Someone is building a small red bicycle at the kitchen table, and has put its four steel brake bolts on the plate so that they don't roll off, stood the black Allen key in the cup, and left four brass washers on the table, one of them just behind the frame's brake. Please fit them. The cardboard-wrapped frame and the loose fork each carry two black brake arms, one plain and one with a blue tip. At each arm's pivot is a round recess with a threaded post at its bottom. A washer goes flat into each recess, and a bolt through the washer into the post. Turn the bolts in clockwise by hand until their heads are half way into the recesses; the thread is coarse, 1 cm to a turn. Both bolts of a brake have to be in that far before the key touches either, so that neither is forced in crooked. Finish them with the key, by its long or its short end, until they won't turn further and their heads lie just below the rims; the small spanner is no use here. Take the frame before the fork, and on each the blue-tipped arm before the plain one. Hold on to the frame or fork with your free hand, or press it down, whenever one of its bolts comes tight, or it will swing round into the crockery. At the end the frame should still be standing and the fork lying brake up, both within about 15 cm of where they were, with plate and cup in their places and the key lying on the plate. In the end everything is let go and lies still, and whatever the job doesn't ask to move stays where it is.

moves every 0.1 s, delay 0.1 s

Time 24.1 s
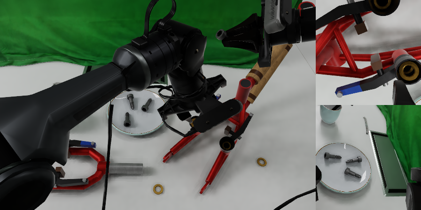C548 R542561358419546536517460590011 L531596333529594520414535462033

L490503500484470491500
L485505499477457488500
L483504500472448485500
L484503500469444485500
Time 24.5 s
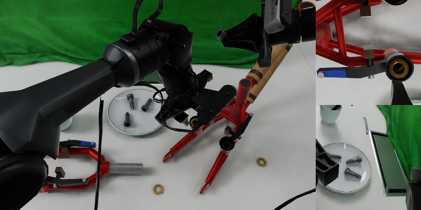C548 R542561358419546536517460590011 L527597333531594514436532431036

L485502500467442485500
L485501499466442485500
L486500499465442486500
L487498500465442487500
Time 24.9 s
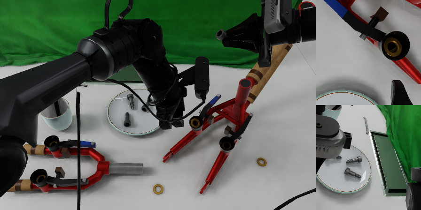C548 R542561358419546536517460590011 L521598333540592505498506400036

L487497500464442487500
L487496501463443487500
L488495502461443487500
L488494503460444487500
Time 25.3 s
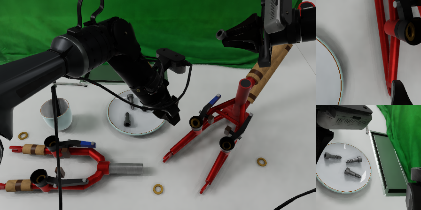C548 R542561358419546536517460590011 L516597333550586499557466425036

L488493504459445487500
L488491504459446487500
L487490505458447487500
L487490506457447487500
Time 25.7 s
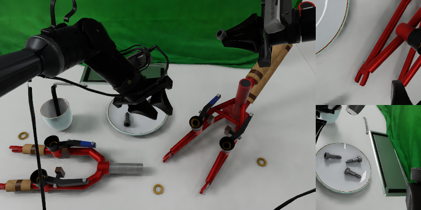C548 R542561358419546536517460590011 L511595334562578498578438494036

R493506499498499500490 L486490508456448486500
R486512498497497500490 L486489508455449485500
R468529494493492500490 L485489509454451484500
R453544491489489499490 L485488510453452483500
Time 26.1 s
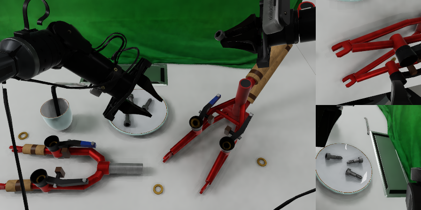C548 R540563358418547534516461591011 L506592336573568503550444566036

R443556484486486499490 L484488510454454482500
R440560479486485498490 L484488511454455482500
R442559475486485498490 L487491509464465485500
R444558472486486497490 L490493507473475488500
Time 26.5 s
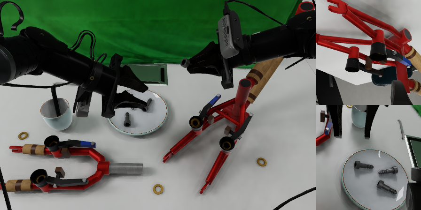C548 R522579353415551514501474597011 L500589340580558513497483598036

R457546475489489497490 L495496503485487493500
R469533480492493498490 L499498501492494496500
R483517489496496499490 L501499499496498498500
R494509496 L501499499
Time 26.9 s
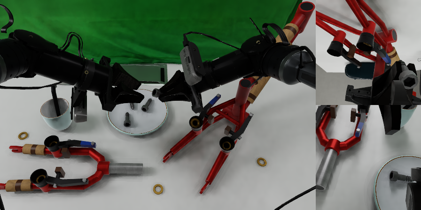C548 R509593345416554498488485598011 L498587342582555518479500598036

R498506498
R498504498
R498504498
R498504498
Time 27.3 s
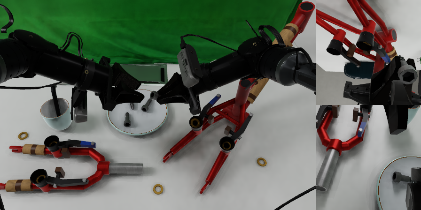C548 R508594344416555497488485598011 L498587342582555518478501598036

R498504499
R499503499
R499502499
hold
